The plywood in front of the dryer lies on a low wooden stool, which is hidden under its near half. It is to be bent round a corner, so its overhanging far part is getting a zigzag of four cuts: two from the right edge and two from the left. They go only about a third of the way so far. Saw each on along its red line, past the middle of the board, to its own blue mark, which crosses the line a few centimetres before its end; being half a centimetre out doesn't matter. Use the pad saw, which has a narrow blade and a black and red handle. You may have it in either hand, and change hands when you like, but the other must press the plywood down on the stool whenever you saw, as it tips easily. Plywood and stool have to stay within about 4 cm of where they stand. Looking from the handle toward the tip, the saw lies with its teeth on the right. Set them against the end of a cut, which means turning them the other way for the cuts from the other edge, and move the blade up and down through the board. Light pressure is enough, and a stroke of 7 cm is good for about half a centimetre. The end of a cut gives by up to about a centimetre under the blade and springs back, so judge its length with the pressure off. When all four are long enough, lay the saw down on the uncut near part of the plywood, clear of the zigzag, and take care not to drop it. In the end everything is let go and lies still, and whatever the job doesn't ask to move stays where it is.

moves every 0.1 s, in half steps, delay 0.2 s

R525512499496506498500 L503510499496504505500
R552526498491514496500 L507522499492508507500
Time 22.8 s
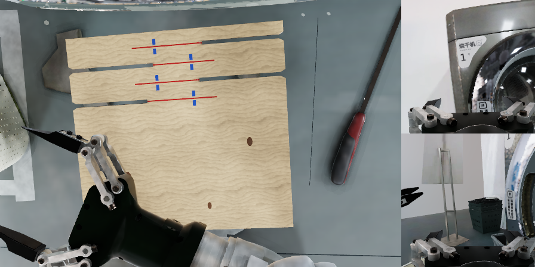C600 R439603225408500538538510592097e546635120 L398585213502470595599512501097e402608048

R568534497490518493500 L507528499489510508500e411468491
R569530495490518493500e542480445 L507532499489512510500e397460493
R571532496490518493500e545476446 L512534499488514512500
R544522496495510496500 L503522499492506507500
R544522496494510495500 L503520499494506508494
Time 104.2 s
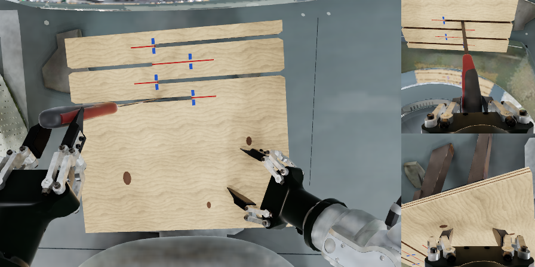C600 R490682210437575521467498405064e586554174 L446625240506577564401514494031e357536181

R511512496 L437546492
R511512496 L437546492
R511512496 L438548491
R511512496 L438546491499500502490
R511512496 L438546491
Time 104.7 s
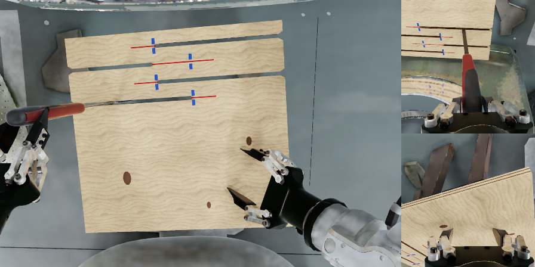C600 R490682210437575521467498405064e586554174 L431635239507577564401514494031e346540171

R511512496 L438546491e461528451
R511512496 L435548492e462530449
R511512496 L441544494
R511512496 L450530503
R511512496 L457520511
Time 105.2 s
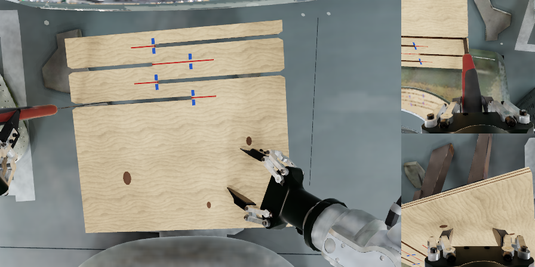C600 R490682210437575521467498406064e586554174 L418645237507577564401513495031e338545161

R511512496 L470494535
R511512496 L481470555
R511512496 L491452571
R511512496 L493454567
R511512496 L495472539e501502503
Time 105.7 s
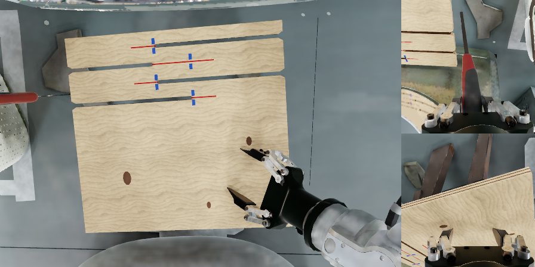C600 R490682210437575521467498406064e586554174 L409646244506578563401513494031e335545157

R511512496 L496488518e497508496
R511512496
R511512496
R511512496
R511512496
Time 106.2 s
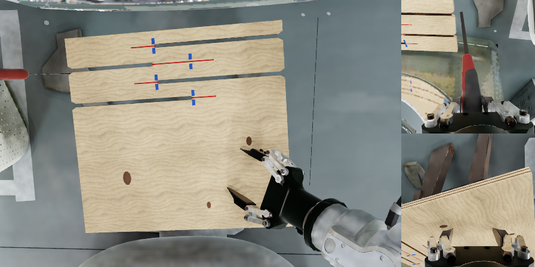C600 R490682210437575521467498406064e586554174 L409642250506577563401513494031e336544158

R511512496
R511512496
R511512496
R511512496
R511512496 L511500501
R511512496 L522500501503500504490
R511512496 L537502502
R511512496 L546506502
R511512496 L560512504
R511512496 L568516506
R511512496 L558514503e533522542
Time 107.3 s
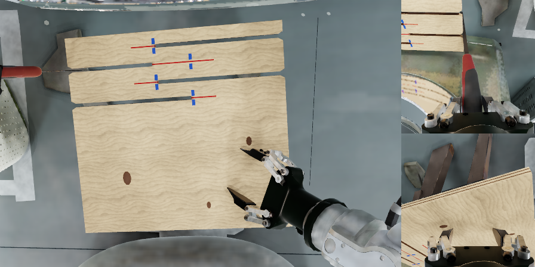C600 R490682210437575521467498406064e586554174 L415643251504576564401511494031e340545164

R511512496 L556516504e534526540
R511512496 L564520506
R511512496 L569518504
R511512496 L566518505
R511512496 L567520507
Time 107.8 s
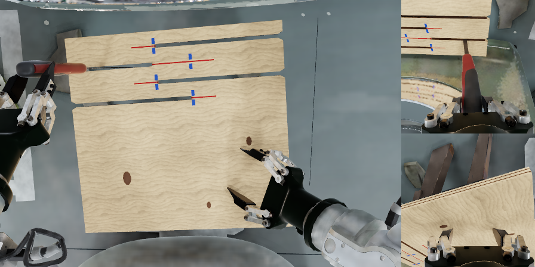C600 R490682210437575521467498406064e586554174 L431647252505576564401511494031e351550177

R511512496 L566518505
R511512496 L561518507e547534531
R511512496 L564518506e550536530
R511512496 L537466502
R511512496 L504408502
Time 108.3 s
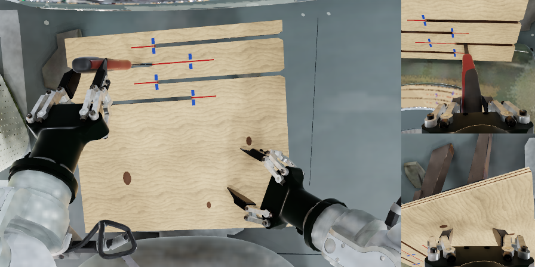C600 R490682210437575521467498406064e586554174 L447652253505576564401511494031e362554186

R511512496 L488374506
R511512496 L494376499
R511512496 L492376498
R511512496 L492376498
R511512496 L504452502
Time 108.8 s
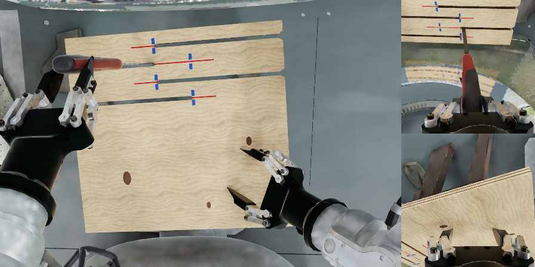C600 R490682210437575521467498406064e586554174 L447629253504577564401511493031e361547185

R511512496 L514532502
R511512496 L518580495
R511512496 L512556497
R511512496 L513554500
R511512496 L515564501
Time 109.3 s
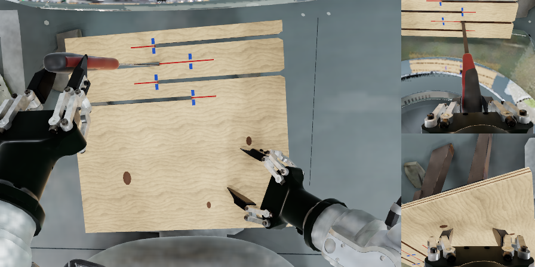C600 R490682210437575521467498406064e586554174 L448627254505576565401511494031e360545185

R511512496 L517580497
R511512496 L512554497
R511512496 L512554499
R511512496 L515562501
R511512496 L519578498
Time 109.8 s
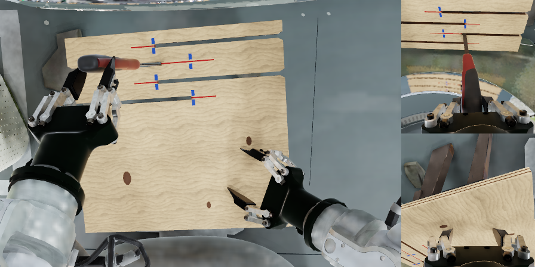C600 R490682210437575521467498406064e586554174 L451641254505576565401511494031e365552188

R511512496 L514554498
R511512496 L503476499
R511512496 L494408499
R511512496 L492372503
R511512496 L494376499e466448479
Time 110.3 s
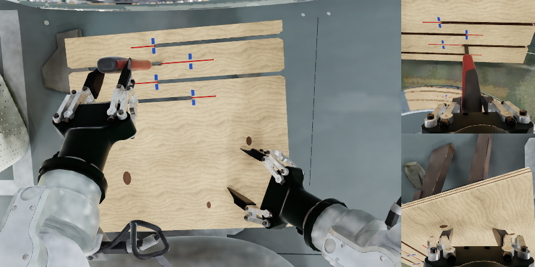C600 R490682210437575521467498406064e586554174 L452648254504577564401511493031e368556189

R511512496 L492378498e469450477
R511512496 L492378498
R511512496 L504452502
R511512496 L514530502
R511512496 L518580495
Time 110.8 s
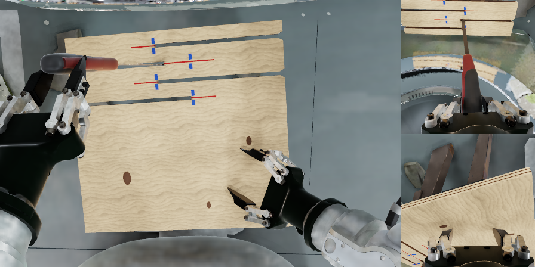C600 R490682210437575521467498406064e586554174 L449621254504577564401511493031e361543185

R511512496 L512556497
R511512496 L512554499
R511512496 L515564501e525516516
R511512496 L518580495e531524519
R511512496 L512554499
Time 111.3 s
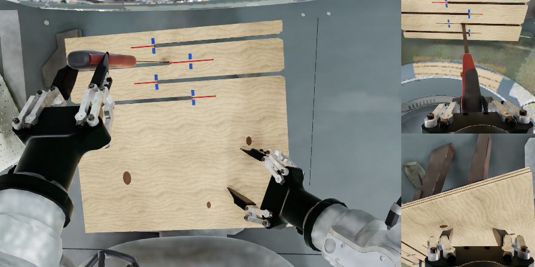C600 R490682210437575521467498406064e586554174 L453632254505576565401512494031e365549188

R511512496 L512554499
R511512496 L515562501
R511512496 L519578498
R511512496 L513554500
R511512496 L500476500
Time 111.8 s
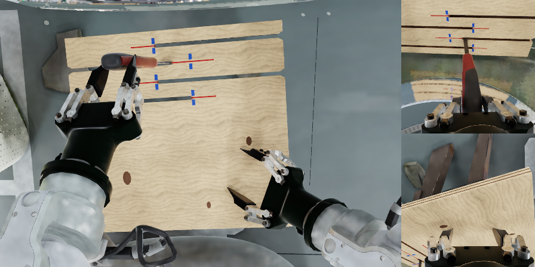C600 R490682210437575521467498406064e586554174 L456648254505576565401511494031e370554191

R511512496 L491408500
R511512496 L490372502
R511512496 L495376497
R511512496 L492378498
R511512496 L492376498
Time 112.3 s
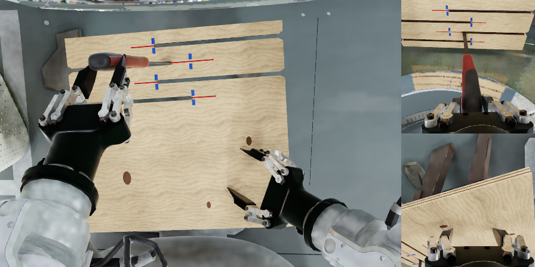C600 R490682210437575521467498406064e586554174 L454635254504577564401511493031e368549190

R511512496 L504452502
R511512496 L517530501
R511512496 L520582496
R511512496 L512556497
R511512496 L513554500
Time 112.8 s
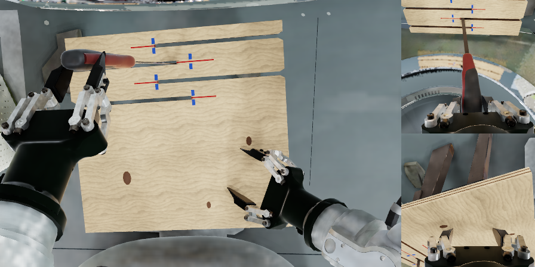C600 R490682210437575521467498406064e586554174 L454624255505576565401511494031e366543188

R511512496 L517562501e526518515
R511512496 L517578497e532526517
R511512496 L510552498
R511512496 L512554499
R511512496 L517564501
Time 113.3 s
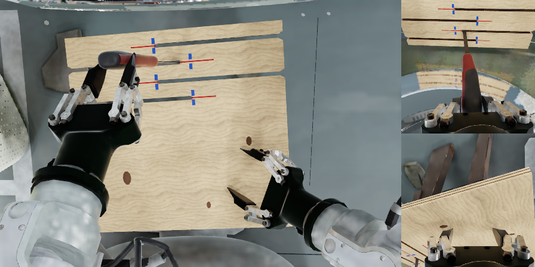C600 R490682210437575521467498406064e586554174 L458637255505576565401512494031e371549191

R511512496 L516578499
R511512496 L509554500
R511512496 L498476499
R511512496 L491408500
R511512496 L492374503
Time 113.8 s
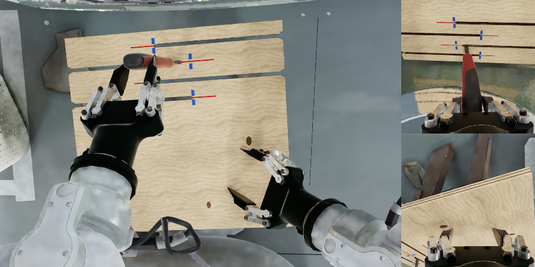C600 R490682210437575521467498406064e586554174 L460651254504577564401511494031e376556193

R511512496 L494376499
R511512496 L491378496
R511512496 L492376498
R511512496 L502454501
R511512496 L514532502
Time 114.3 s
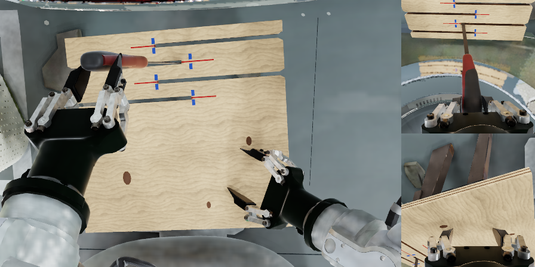C600 R490682210437575521467498406064e586554174 L457626254504577564401511493031e369543190

R511512496 L516582494
R511512496 L511556496
R511512496 L510552498e521510512
R511512496 L513562502e524516514
R511512496 L513578500
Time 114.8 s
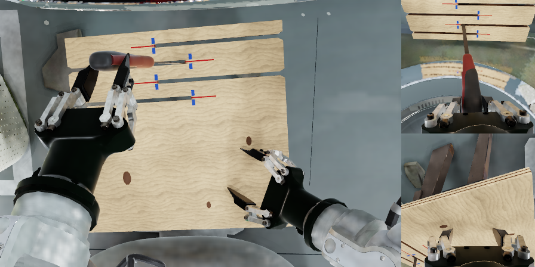C600 R490682210437575521467498406064e586554174 L459629255505576564401511494031e371545191

R511512496 L509556500
R511512496 L509554500
R511512496 L513560502
R511512496 L512578497
R511512496 L510554498
